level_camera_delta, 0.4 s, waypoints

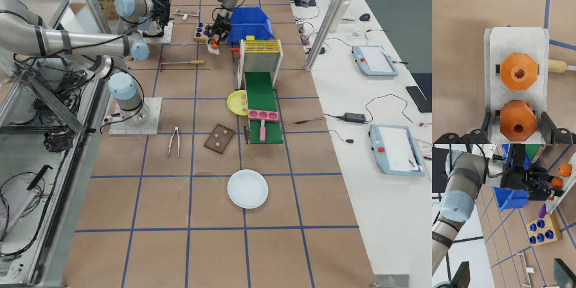R -213 633 1143, 51 44 74, -25 90 -36, 88. L -25 910 1251, -39 90 -21, -90 -42 -9, 54. Camera 998, 0 87 50, 100 1 0

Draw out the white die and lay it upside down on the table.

R500500500500500500501 L512500499503503493460
